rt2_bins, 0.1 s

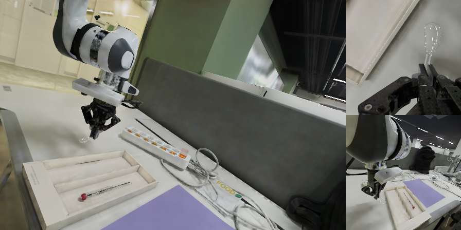R 422 264 60, -2 0 -100, -57 82 1, 8. Camera 123 -220 336, 80 57 -21, 60 -71 37

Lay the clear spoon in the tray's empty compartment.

0 126 119 128 127 128 114 255
